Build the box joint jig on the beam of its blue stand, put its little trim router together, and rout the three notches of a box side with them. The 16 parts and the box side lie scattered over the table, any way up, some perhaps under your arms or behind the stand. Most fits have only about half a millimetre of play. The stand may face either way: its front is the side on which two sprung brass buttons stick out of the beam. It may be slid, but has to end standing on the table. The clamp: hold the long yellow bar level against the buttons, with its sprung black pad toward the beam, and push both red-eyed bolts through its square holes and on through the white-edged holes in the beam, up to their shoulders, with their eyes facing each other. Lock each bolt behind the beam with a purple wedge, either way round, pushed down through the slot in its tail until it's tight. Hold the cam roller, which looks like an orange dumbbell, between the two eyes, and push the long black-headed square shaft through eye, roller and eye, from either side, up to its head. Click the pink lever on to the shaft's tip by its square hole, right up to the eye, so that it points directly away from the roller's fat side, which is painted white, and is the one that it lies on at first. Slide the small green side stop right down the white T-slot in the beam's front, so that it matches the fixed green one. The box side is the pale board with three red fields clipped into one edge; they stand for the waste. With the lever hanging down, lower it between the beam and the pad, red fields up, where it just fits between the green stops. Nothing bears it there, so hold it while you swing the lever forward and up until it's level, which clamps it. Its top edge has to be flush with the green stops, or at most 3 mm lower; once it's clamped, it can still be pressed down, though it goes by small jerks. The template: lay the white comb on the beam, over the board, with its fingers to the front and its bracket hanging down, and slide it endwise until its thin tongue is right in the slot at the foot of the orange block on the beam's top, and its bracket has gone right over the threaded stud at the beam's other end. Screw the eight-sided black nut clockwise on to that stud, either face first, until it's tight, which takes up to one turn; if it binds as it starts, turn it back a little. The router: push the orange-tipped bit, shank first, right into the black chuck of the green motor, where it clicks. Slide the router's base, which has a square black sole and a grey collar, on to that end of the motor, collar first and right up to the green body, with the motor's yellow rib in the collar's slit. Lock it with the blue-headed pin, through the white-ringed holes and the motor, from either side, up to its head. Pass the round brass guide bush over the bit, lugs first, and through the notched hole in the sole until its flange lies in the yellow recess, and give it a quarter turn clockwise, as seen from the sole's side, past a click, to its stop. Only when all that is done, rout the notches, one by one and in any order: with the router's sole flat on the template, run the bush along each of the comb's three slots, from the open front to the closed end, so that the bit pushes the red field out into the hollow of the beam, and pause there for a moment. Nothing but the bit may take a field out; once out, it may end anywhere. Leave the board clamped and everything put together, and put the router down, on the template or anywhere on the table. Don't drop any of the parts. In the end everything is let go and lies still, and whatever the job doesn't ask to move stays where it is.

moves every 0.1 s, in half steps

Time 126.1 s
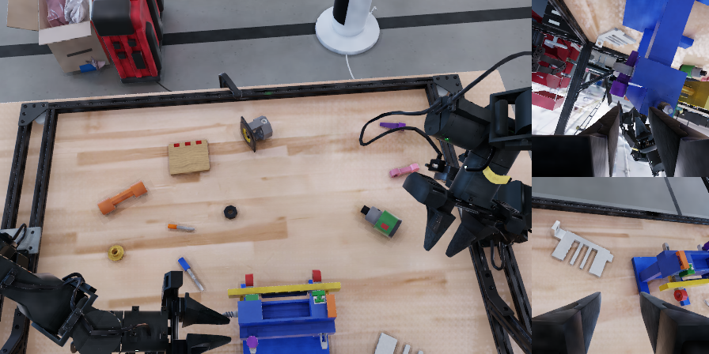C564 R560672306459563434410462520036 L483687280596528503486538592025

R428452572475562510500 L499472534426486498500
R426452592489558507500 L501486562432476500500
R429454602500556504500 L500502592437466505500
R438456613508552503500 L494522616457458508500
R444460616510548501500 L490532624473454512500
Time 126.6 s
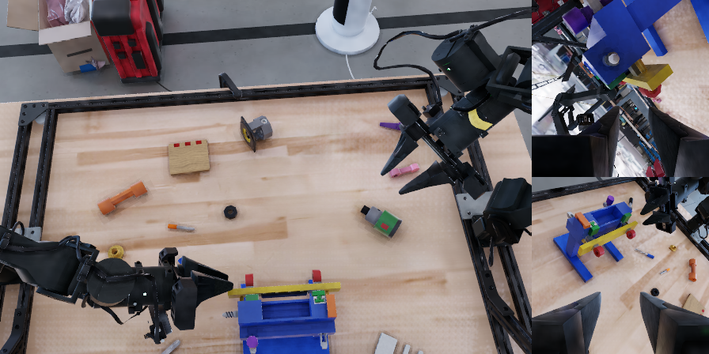C564 R543661331429558460432459561036 L482689301592537515462574555025

R452462620510548499500 L481540627489454515500
R460464623512548497500 L475540628496454518500
R473472630510548495500 L464540623502456518500
R481482633508548495500 L458540623504458520500
R497502632505546492500 L448540620504458520500
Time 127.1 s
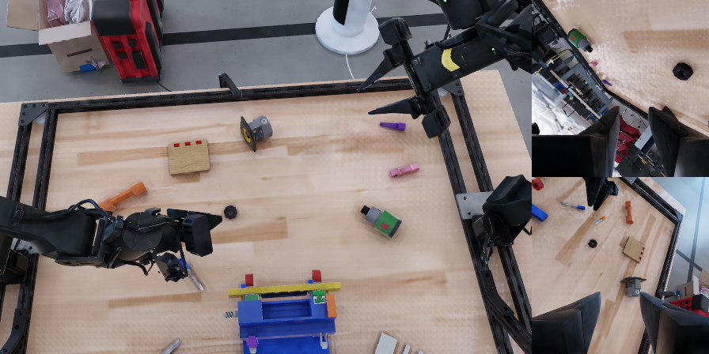C564 R535655363422563497460454580036 L473701333572551547432565534025

R511518631501544490500 L444536618504456520500
R530544621495540486500 L446526620501450516500
R541558610493536483500 L449516624499444512500
R555578591488532481500 L483492625494442496500
R562590575486528481500 L518470624492442481500
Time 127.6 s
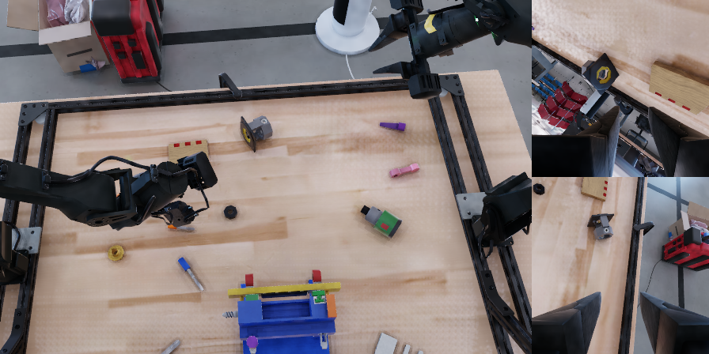C564 R545669390434573517483464592036 L464705364538558572419558497025

R570600552481524482500 L562450604489452463500
R575602534479520484500 L587440586490460453500
R581604519475518486500 L605436567492468447500
R584604509473518486500 L607434561493472445500
R583604495471518488500 L612436558491476443500
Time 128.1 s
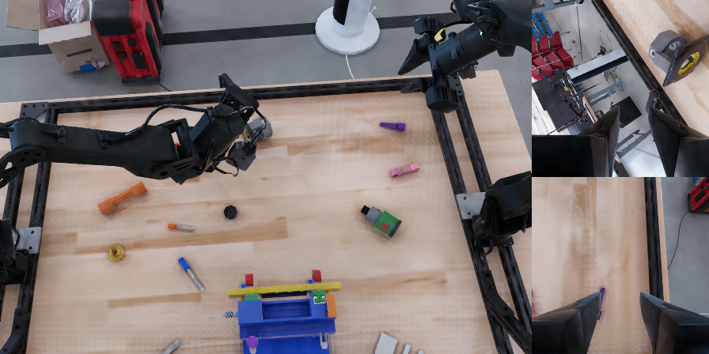C564 R563692396446583512494482598036 L484694382535551579449580470025

R582604485471520490500 L614438554489480441500
R560594481476516494500 L622460534484490447500
R538586481482512496500 L631480515484500452500
R511564491490504499500 L624514476485514469500
R494548498 L615536447487526483500
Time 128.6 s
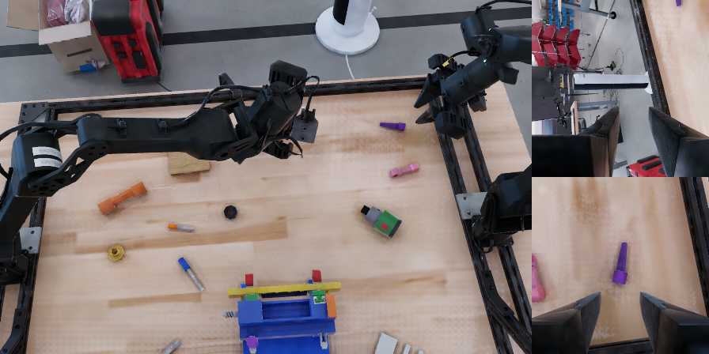C564 R576715392451587502505501600036 L516691386551546573485588455025

R490524501 L591544439491528491500
R496508500 L575538446493524493500
L554522460497518494500
L539514467496514496500
L522502482498506498500
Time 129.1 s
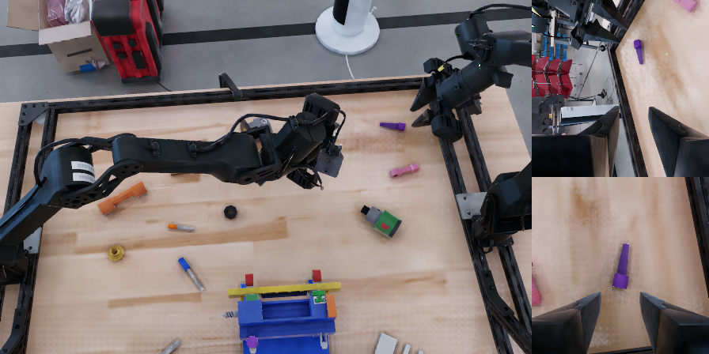C564 R575717392451587502505501600036 L530700375564548560480586453025

L508492495
L502490502
L502492502
L502492500
L502490500
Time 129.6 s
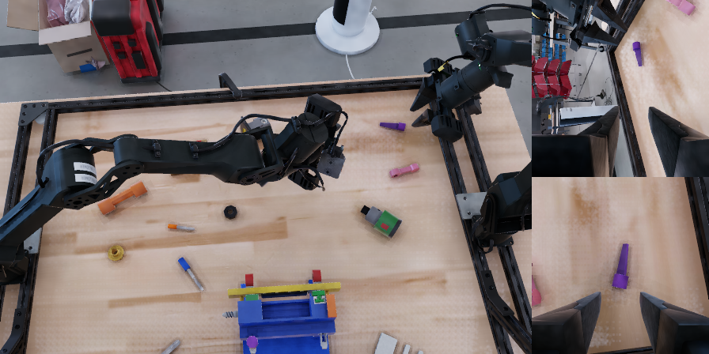C564 R575717392451587502505501600036 L531700374564548560480586453025

L502494500
L500496500
hold
hold
hold
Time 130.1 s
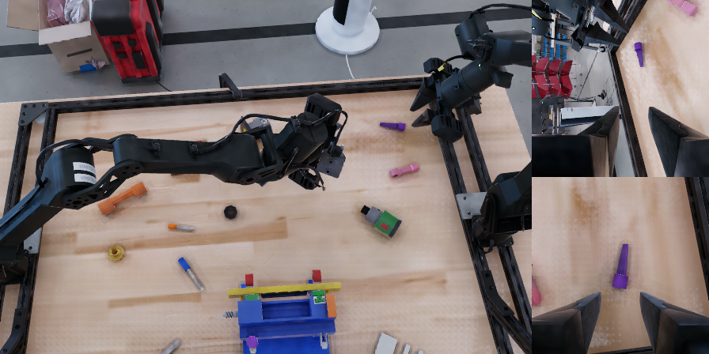C564 R575717392451587502505501600036 L531699374564548560480586453025

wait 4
R496506500502506502500
R496512500502514502500
R492520499501524506500
R490524499501528508500
R488530501500518504500
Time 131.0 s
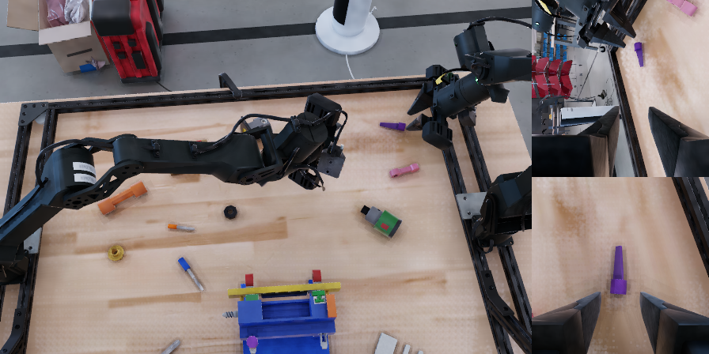C564 R573721392449585511521500598036 L531699374564548560480586453025

R488532503500506502500
R490526501
R494522499
R496510502
R500506500
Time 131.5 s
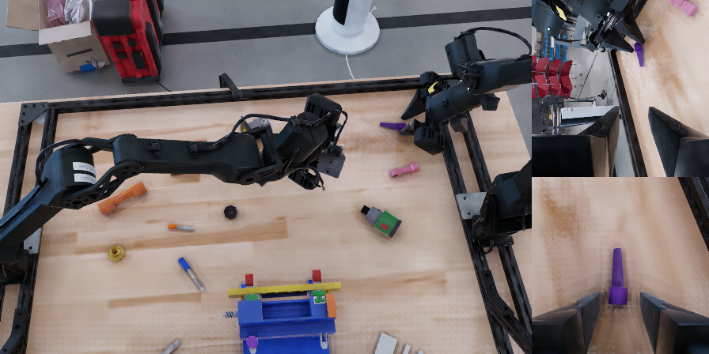C564 R572726392449585512522500598036 L531699374564548560480586453025

hold
hold
hold
R500500500500500500464
R500500500500500500464
R500500498500500500477
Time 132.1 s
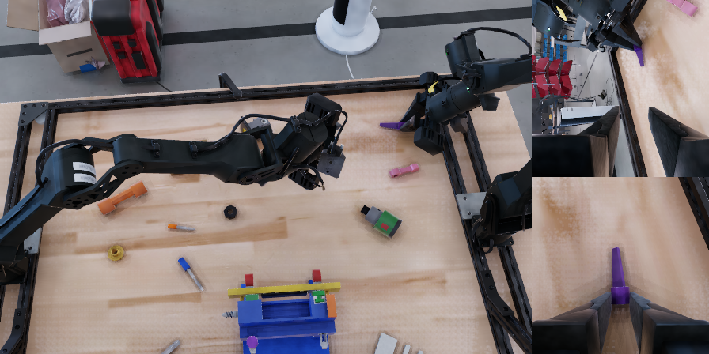C564 R572726392449585512522500598016 L531699374564548560480586453025

R500500500500500500484
R500500498500500500484
R500500500500500500484
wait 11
R500482500 L506496480500508504535
R500462502 L509494463499516508535
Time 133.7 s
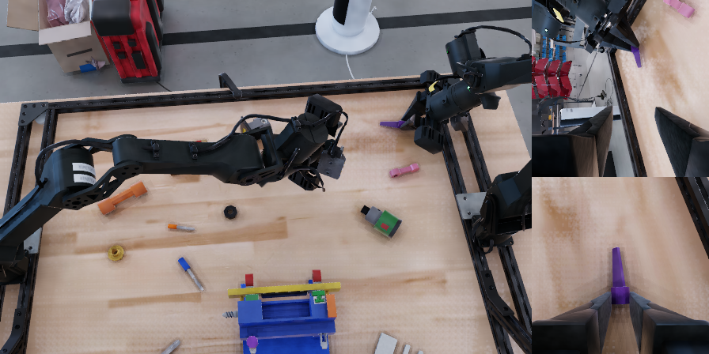C564 R572724392449585512522500598016 L532699372565549558478585453046

R489436509504496500490 L511486437497526512523
R479422512506494499490 L513482419497534516505
R454402524516486499490 L507476392496544522500
R435392529522480502490 L501472372494552524500
R424384526526476502490 L489470365494554524500
